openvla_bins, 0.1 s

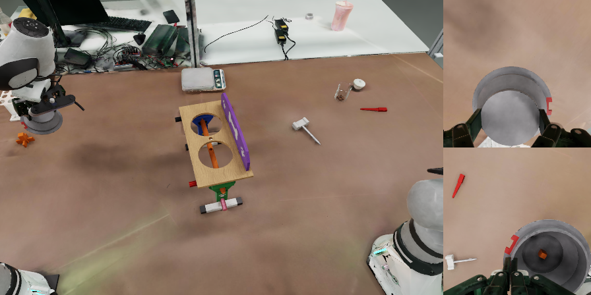R 625 -178 741, -3 63 78, 45 70 -55, 4. L -584 -111 920, -44 47 76, -64 43 -64, 72. Camera 857, 0 -62 -79

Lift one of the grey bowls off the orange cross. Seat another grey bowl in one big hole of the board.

119 128 127 128 127 128 0 132 128 127 127 129 134 93
